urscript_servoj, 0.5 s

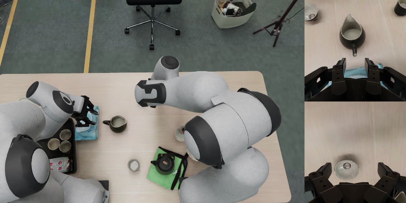R joints 10 7 12 -145 18 156 61, 436 -56 108, 2 17 -99, -98 18 1, 85. L joints -19 -11 29 -162 -35 140 95, 332 226 121, -4 -47 -88, -98 18 -5, 38. Camera -29 -23 1151, 39 -3 -92, -4 -100 1
servoj([0.1785, 0.1275, 0.2111, -2.5353, 0.3215, 2.7226, 1.0624]) # right
rq_move(0) # right
servoj([-0.3368, -0.1902, 0.5021, -2.8340, -0.6133, 2.4472, 1.6607]) # left
rq_move(142) # left

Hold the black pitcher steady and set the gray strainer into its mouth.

servoj([0.1515, 0.1956, 0.2117, -2.4667, 0.3774, 2.7365, 0.9760]) # right
